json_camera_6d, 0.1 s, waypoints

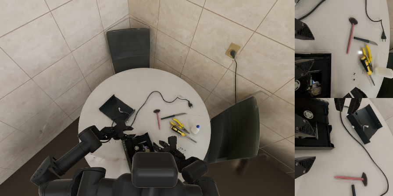R 71 306 1127, -47 -18 87, 88 -15 44, 42. L -102 239 1161, 67 12 73, 36 81 -46, 42. Camera 1236, 2 -49 -87
{"right": {"position": [0.071, 0.306, 1.127], "rotation": [-0.047, -0.972, -0.232, 0.884, -0.149, 0.443], "gripper": 0.042}, "left": {"position": [-0.102, 0.239, 1.161], "rotation": [0.648, -0.573, -0.502, 0.359, 0.811, -0.461], "gripper": 0.042}}

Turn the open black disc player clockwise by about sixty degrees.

{"right": {"position": [0.097, 0.283, 1.114], "rotation": [-0.035, -0.961, -0.275, 0.892, -0.154, 0.425], "gripper": 0.050}, "left": {"position": [-0.121, 0.226, 1.143], "rotation": [0.628, -0.573, -0.527, 0.360, 0.814, -0.456], "gripper": 0.050}}
